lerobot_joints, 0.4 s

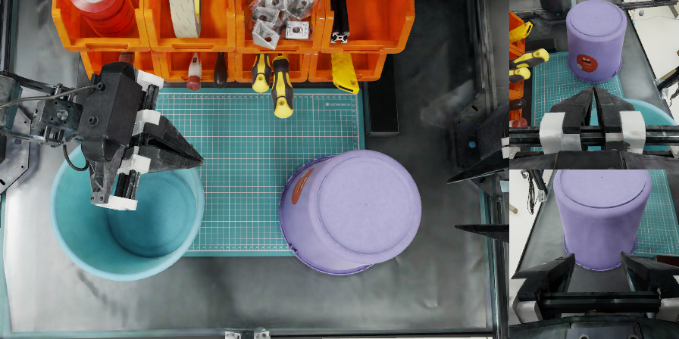R joints 94 -45 69 -60 77 109, -117 -302 164, -8 83 -55, 99 10 1, 60. L joints -10 -21 36 2 20 -4, -72 69 249, -15 -81 -57, -99 17 3, 0. Camera -181 4 782, 18 -3 -98, -1 -100 2
{"right_j1.pos": 93.7, "right_j2.pos": -45.4, "right_j3.pos": 69.3, "right_j4.pos": -59.9, "right_j5.pos": 76.7, "right_j6.pos": 108.7, "right_grip.pos": 99, "left_j1.pos": -10.4, "left_j2.pos": -21.0, "left_j3.pos": 36.2, "left_j4.pos": 2.0, "left_j5.pos": 19.5, "left_j6.pos": -3.8, "left_grip.pos": 0}

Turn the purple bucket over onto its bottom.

{"right_j1.pos": 99.8, "right_j2.pos": -11.1, "right_j3.pos": 70.1, "right_j4.pos": -66.6, "right_j5.pos": 81.8, "right_j6.pos": 142.6, "right_grip.pos": 99, "left_j1.pos": -11.9, "left_j2.pos": -6.0, "left_j3.pos": 16.7, "left_j4.pos": 3.5, "left_j5.pos": 35.9, "left_j6.pos": -4.8, "left_grip.pos": 0}
